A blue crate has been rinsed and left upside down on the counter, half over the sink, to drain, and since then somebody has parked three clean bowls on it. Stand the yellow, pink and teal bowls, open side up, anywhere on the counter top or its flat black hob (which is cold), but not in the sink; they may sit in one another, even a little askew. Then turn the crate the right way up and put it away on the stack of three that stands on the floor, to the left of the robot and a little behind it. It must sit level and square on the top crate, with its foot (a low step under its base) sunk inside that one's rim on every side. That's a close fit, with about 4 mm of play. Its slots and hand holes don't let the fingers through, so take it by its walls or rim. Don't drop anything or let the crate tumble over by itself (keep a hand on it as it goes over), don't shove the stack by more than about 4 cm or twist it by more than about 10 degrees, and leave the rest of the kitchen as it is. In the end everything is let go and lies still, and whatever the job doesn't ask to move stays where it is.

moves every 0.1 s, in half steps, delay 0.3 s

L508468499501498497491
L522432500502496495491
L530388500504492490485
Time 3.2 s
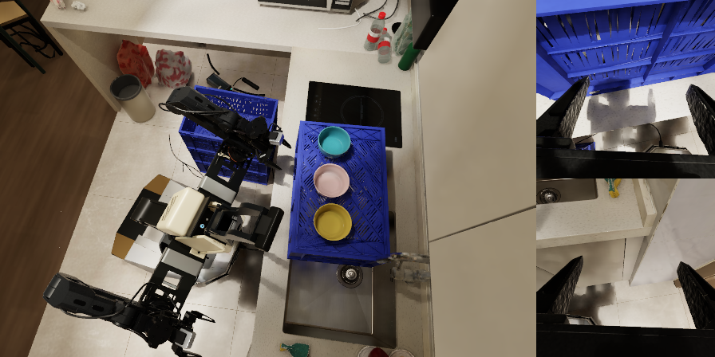C568 R450759220579554471467499406095 L513757372579552468465496406095

L533370501507490491490
L533356501509486490485
L531354502512484493490
L552364504518474501485
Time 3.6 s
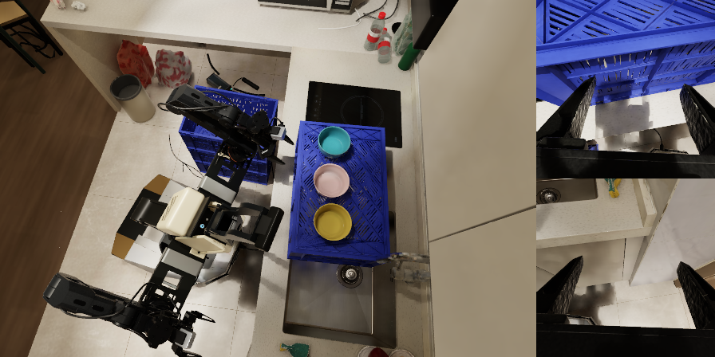C568 R450759220579554471467499406095 L516744372582550471467499406080

L571374505522466506490
L598418516526458515485
L615454526525454524490
L605488534520460526485
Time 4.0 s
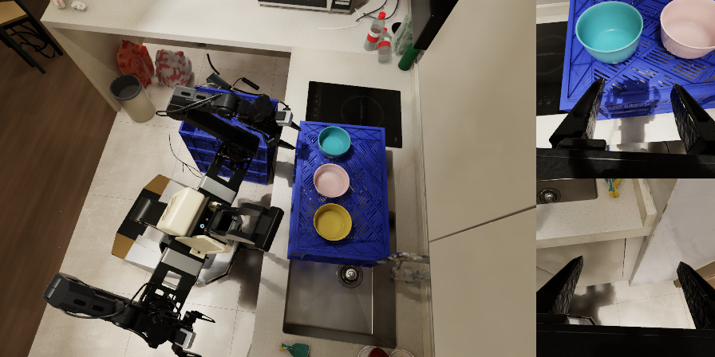C568 R450759220579554471467499406095 L523716372586548485479509403061

L591502536514468522490
L553508523507482512495
L523506514503490507500
L507500506
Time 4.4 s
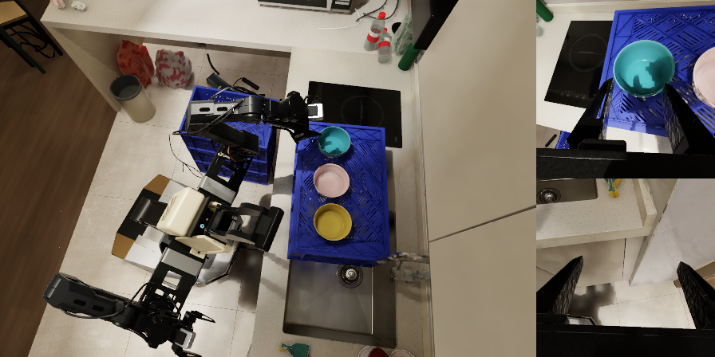C568 R450759220579554471467499406095 L540706376581557515502522402043

L505496502
L503498503
hold
hold
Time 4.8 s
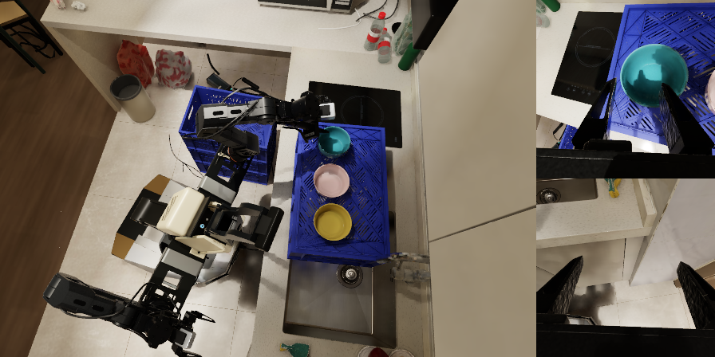C568 R450759220579554471467499406095 L544707379577561520506524403040

L503498501
L503498501
hold
hold
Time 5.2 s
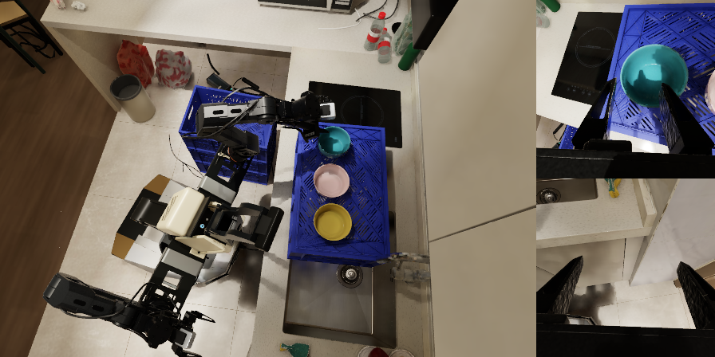C568 R450759220579554471467499406095 L544707379577561520506524403040

hold
hold
hold
hold
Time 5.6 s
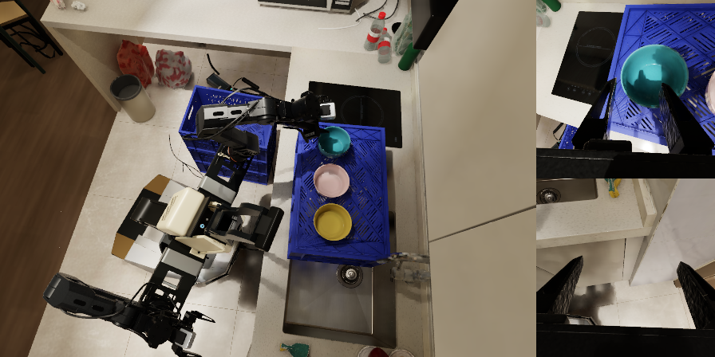C568 R450759220579554471467499406095 L544707379577561521507524403040

hold
L508530503490494513500
L515562505482486525500
L520578518468478528500
L522576536462466524500
L518554560458458513500
L519536572451452503500
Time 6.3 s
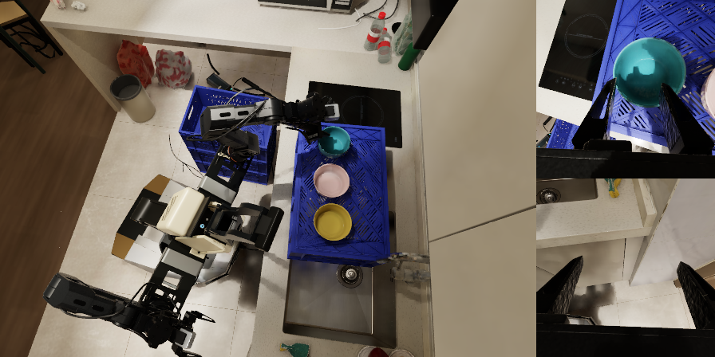C568 R450759220579554471467499406095 L546713378571569516509515401040

L515520561465460499500
L507510543489478500500
L502504510
hold
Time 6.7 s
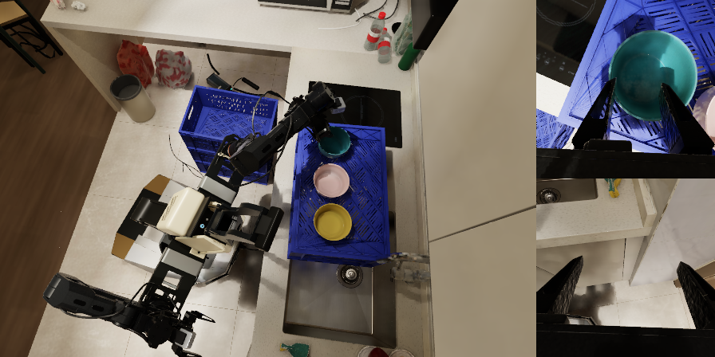C568 R450759220579554471467499406095 L549722384563577510529489405040

hold
hold
L505532502
L509564507
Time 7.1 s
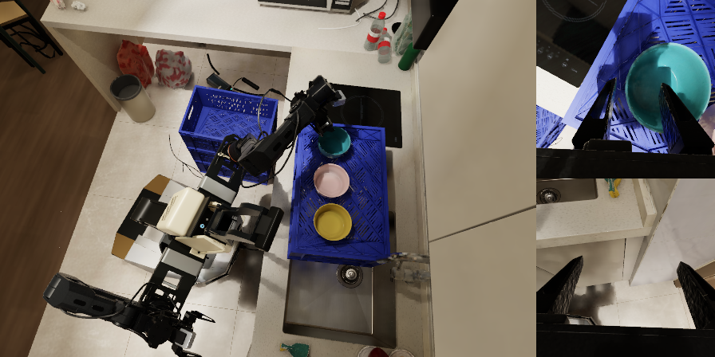C568 R450759220579554471467499406095 L550723387562578511534486407040

L507566495496506502489
L505550491496506502489
L505526496500502500464
L500510496500502500469
L497502499501502502483
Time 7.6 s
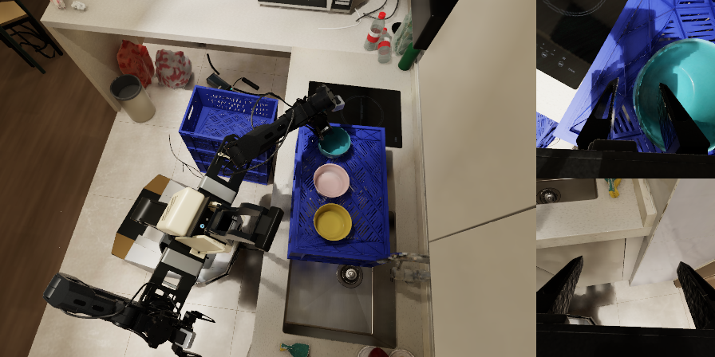C568 R450759220579554471467499406095 L551732389561578511535486408036

L498500501501500502495
L498502501500500500495
L497504499500498500495
hold
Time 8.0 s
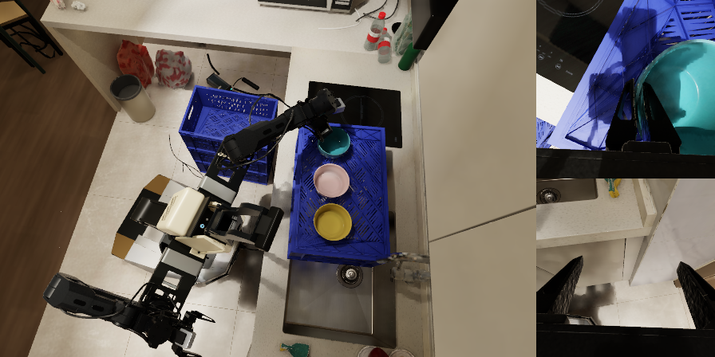C568 R450759220579554471467499406095 L552734388562578511533486407006

hold
hold
hold
L502480504
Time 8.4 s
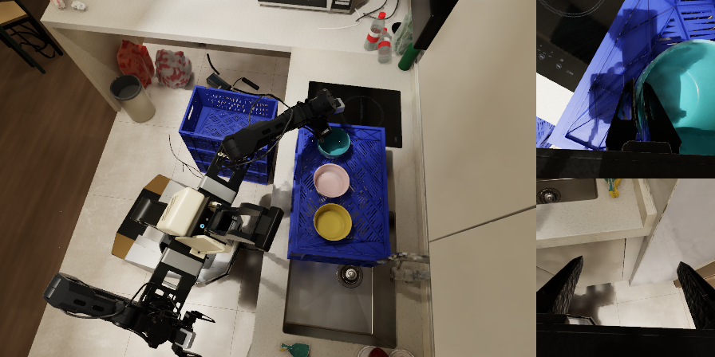C568 R450759220579554471467499406095 L552734388562578511534486407006

L502458506499500503495
L531448539502492499495
L559450569504484498495
L576478599501480502495
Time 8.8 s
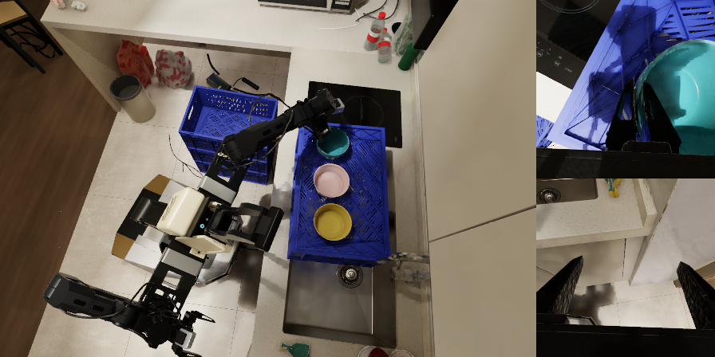C568 R450759220579554471467499406095 L551733388561579509533485407006

L584500613499478503495
L585524621497478503495
L582534620497480503495
L579550617495480504495
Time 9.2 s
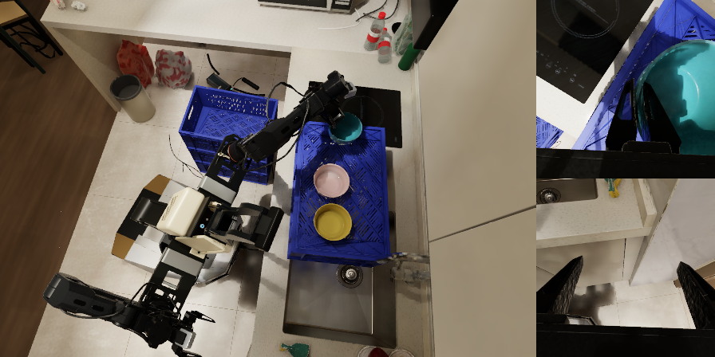C568 R450759220579554471467499406095 L562724399561577516541487410006

L580560614497480503495
L576574609497482503495
L574582606497484503495
L569592599497484503495
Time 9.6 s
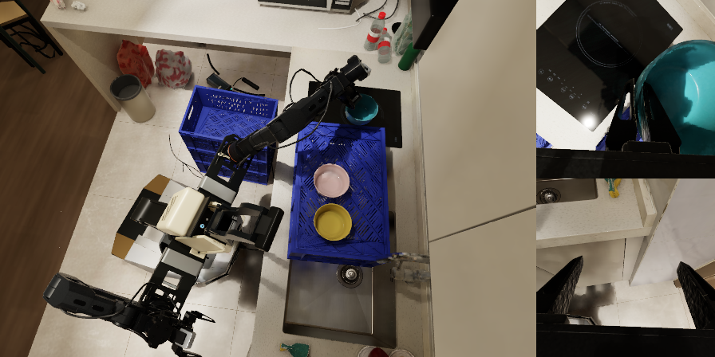C568 R450759220579554471467499406095 L577729420558578525554486417006

L565600594497484503495
L558612588497484503495
L554618584499484503495
L543626571499486503495
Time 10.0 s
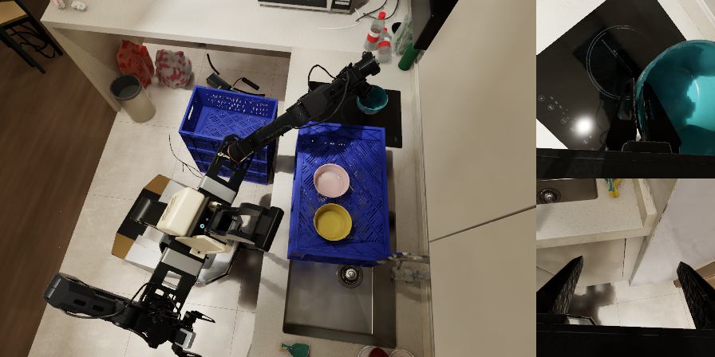C568 R450759220579554471467499406095 L590740437555578530562486423006

L535628557499490503495
L518618538497494503495
L508602520
L499574509
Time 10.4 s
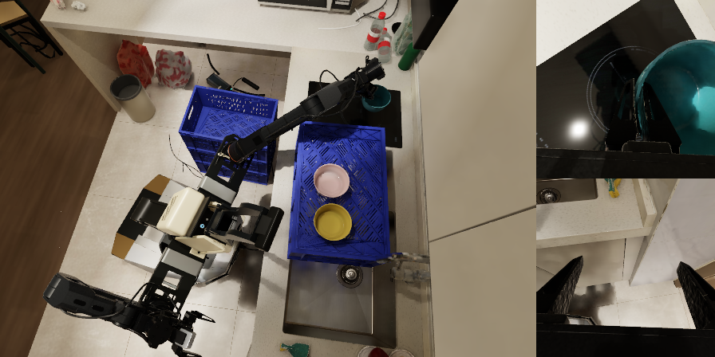C568 R450759220579554471467499406095 L601762453552577536570486430006

L497556503
L499530503
L499514503
L501502502502498499525
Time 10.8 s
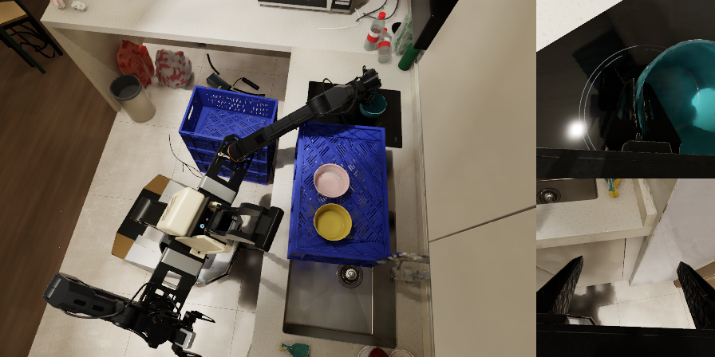C568 R450759220579554471467499406095 L603779456550578536571486431006

L501500502502498499525
L501498502502500499518
hold
hold
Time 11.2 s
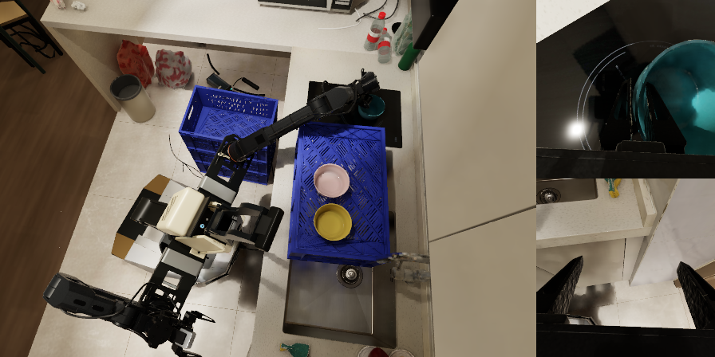C568 R450759220579554471467499406095 L603782456550578537572486432019

hold
L497466497
L491434495
L485396469499508498500
L483370449499516498500
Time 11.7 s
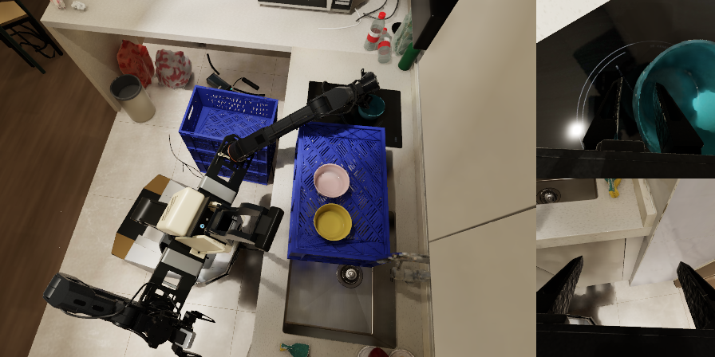C568 R450759220579554471467499406095 L603782456550578537572486432029

L479366422498524496500
L472370408498528496500
L464380398500530496500
L455388393500530496500
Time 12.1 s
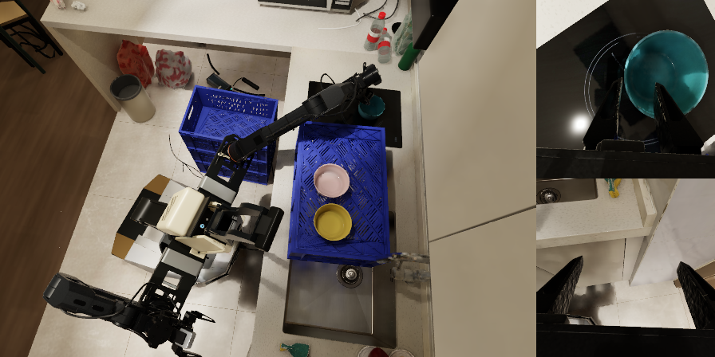C568 R450759220579554471467499406095 L599766449551580531567486427029

L451400386498530494505
L447404383500532494505
L443418379500534494500
L441426375500534494500
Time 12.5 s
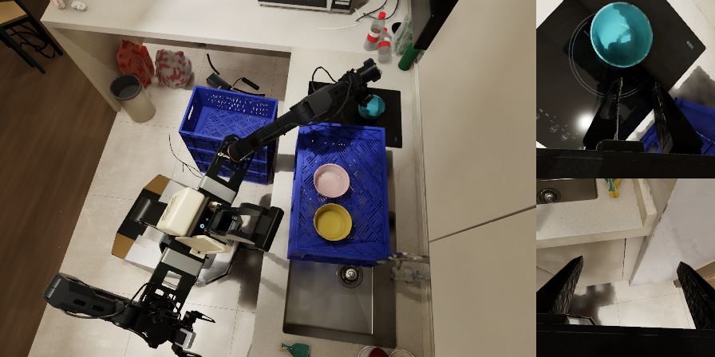C568 R450759220579554471467499406095 L592747430556581518551484415030

L437442370500534494500
L434454367499534492500
L433472361498536494500
L433482359498538496500
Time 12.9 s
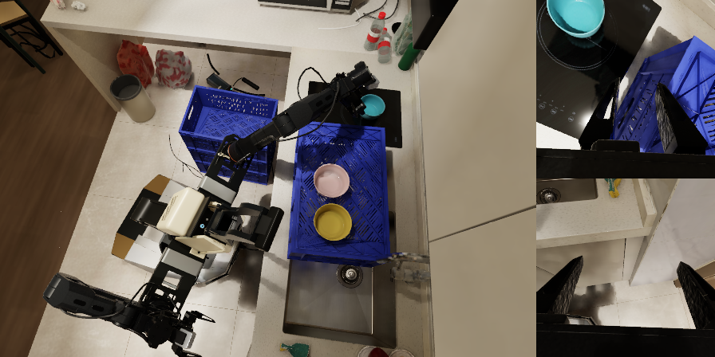C568 R450759220579554471467499406095 L581735408560580504530481407033

L435484358497540499500
L435482358497540499500
L436474373497538497505
L435468384496536495505
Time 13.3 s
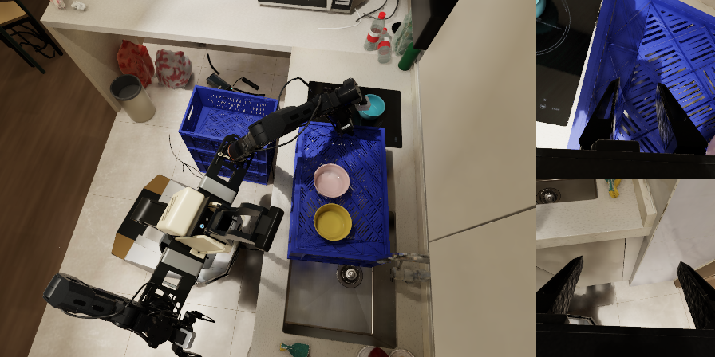C568 R450759220579554471467499406095 L569732384560579488508479403033

L442464414495530493500
L447464429491526493500
L468478466494514496500
L484488483495508498500
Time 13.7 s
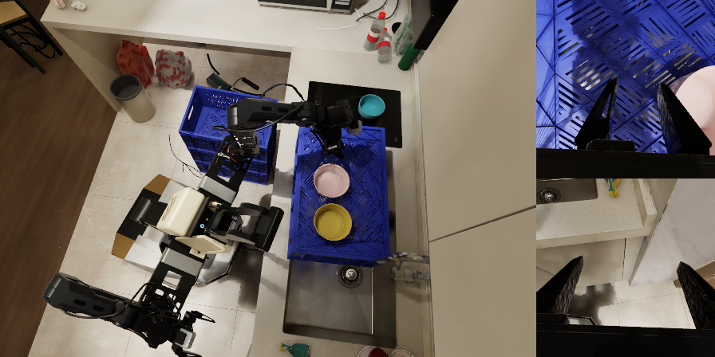C568 R450759220579554471467499406095 L559729364557579477489479403038

L495498498
hold
hold
hold
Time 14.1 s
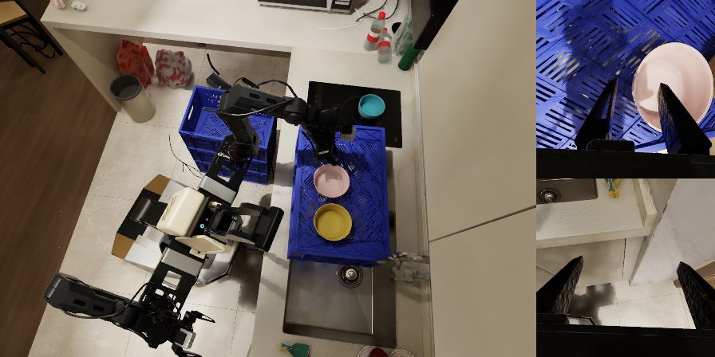C568 R450759220579554471467499406095 L553725355556576467477475406038

hold
L507528486500504500500
L512556471500508500500
L507564471500510504492
L505554481500506506492
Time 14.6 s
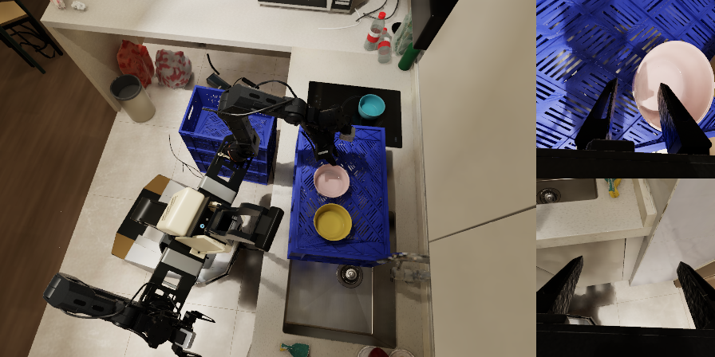C568 R450759220579554471467499406095 L552725355556576467477475406038

L506530493501500502465
L500514496501500502469
L499506498501500502483
hold
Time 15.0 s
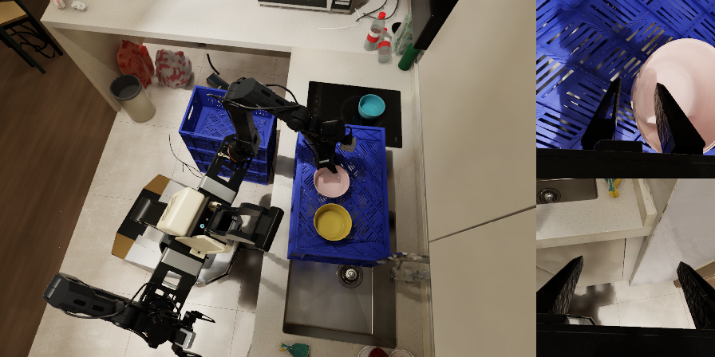C568 R450759220579554471467499406095 L555734351555576465474476406024

hold
hold
L503476501
L504452500
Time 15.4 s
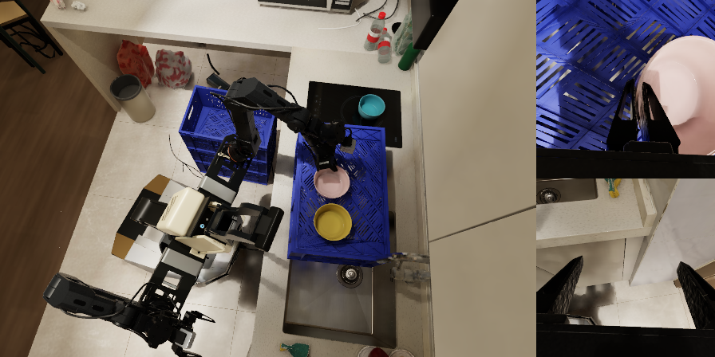C568 R450759220579554471467499406095 L555735351555576465474476406005

L513446527503492503496
L522452554506484504496
L528478584509474505496
L530496594506468504496
L528502610503460501496
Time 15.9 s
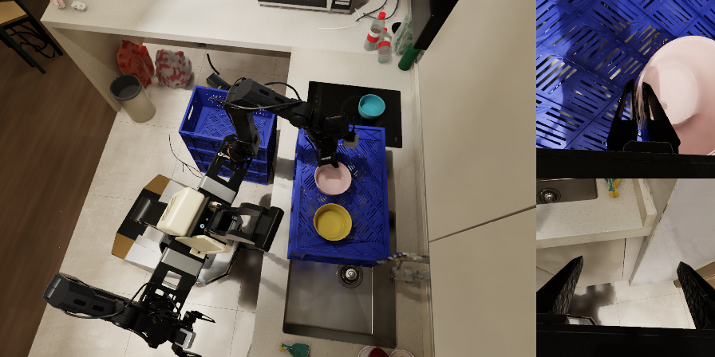C568 R450759220579554471467499406095 L555729352553578465475475406005

L527496617501460497496
L528488636502452495496
L529484648500448494496
L529494657500448496496
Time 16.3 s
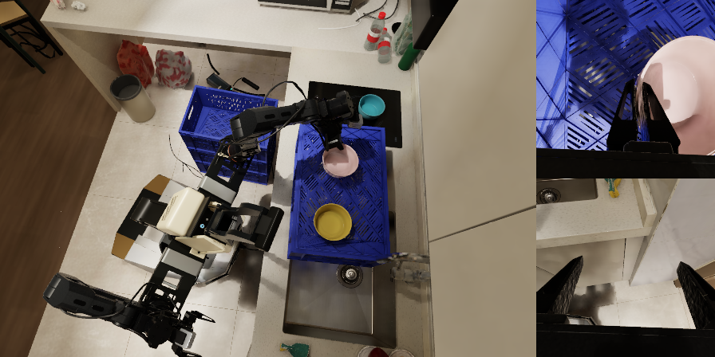C568 R450759220579554471467499406095 L560726370557579478495476403005

L527504660500450500496
L528520655499454503496
L530532654498456505496
L526550652498458505496
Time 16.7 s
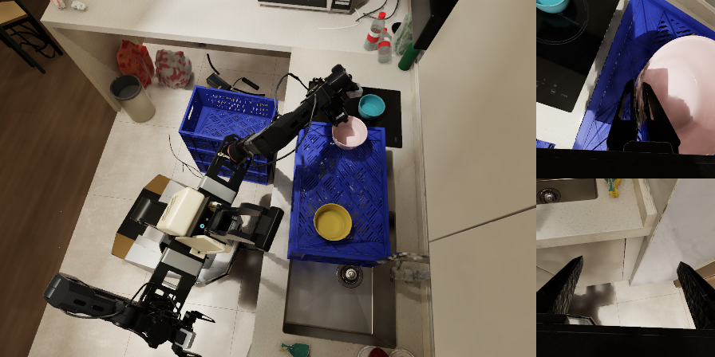C568 R450759220579554471467499406095 L565724396564577498525476406005

L525558650498460505496
L522570642496460506496
L522580640495460504496
L520590632497464503496
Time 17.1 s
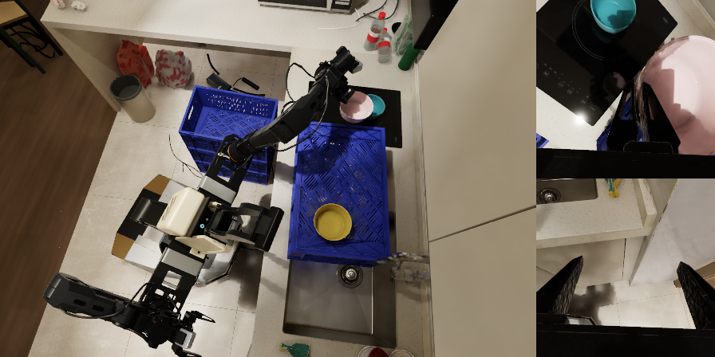C568 R450759220579554471467499406095 L571729424561578517552477418005

L518600627499464503496
L515608619498464501496
L513614614500464500496
L505624602500468500496
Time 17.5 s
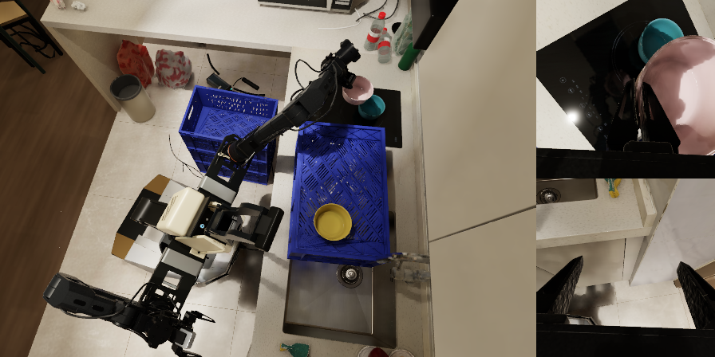C568 R450759220579554471467499406095 L575742450553578532573477436005

L503630590499472498496
L497624560497480499496
L491618536496488502496
L491592515497494503496
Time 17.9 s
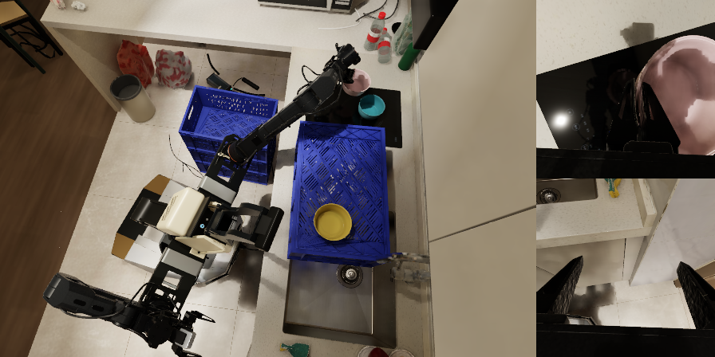C568 R450759220579554471467499406095 L579760470546576546586476454005

L493568503
L496536500
L498518501
L499506503502500499526
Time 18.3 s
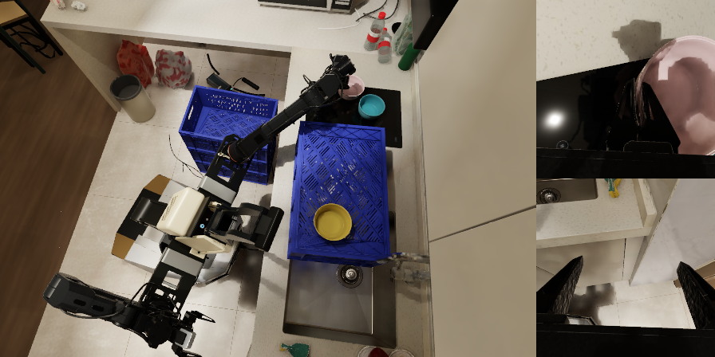C568 R450759220579554471467499406095 L578780476542577549589476461005

L500504500502500499526
L497504499500500500519
hold
hold
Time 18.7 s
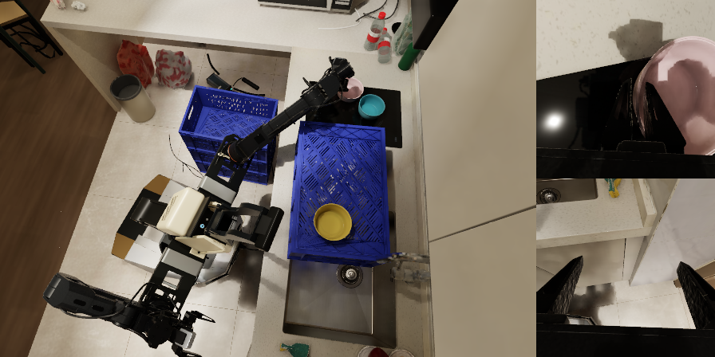C568 R450759220579554471467499406095 L578782476543576549589476461019

hold
L496466495
L494434490
L501396461500514500500
L509372433500526500500
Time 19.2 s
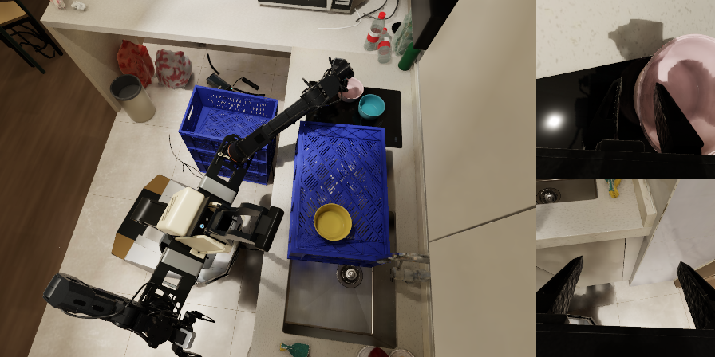C568 R450759220579554471467499406095 L578783476542577549589476461029

L515370405502534499500
L516374392504538498500
L510386379501542497500
L502396374501544497500
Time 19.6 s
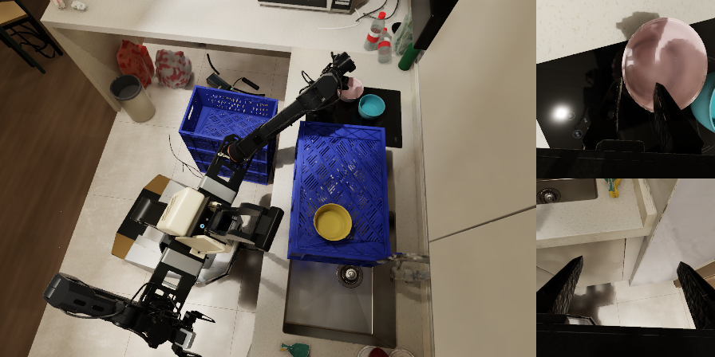C568 R450759220579554471467499406095 L576769467544580541585477453029

L496406370503544497500
L491412365502542495500
L489424359502544495505
L489432355504546494505
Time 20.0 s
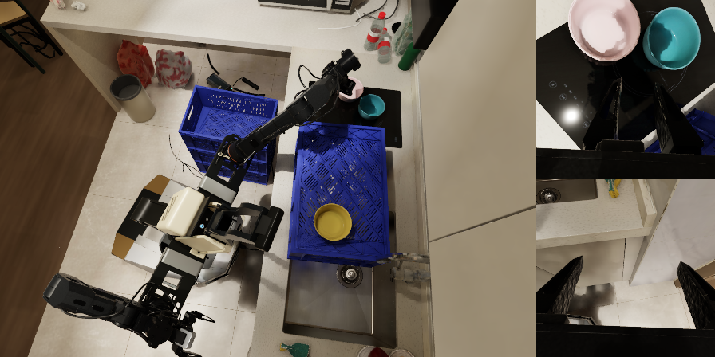C568 R450759220579554471467499406095 L577752448553580528570477433029

L488446351505546496500
L486452348503548497500
L483462345500550496500
L481470345502550495500
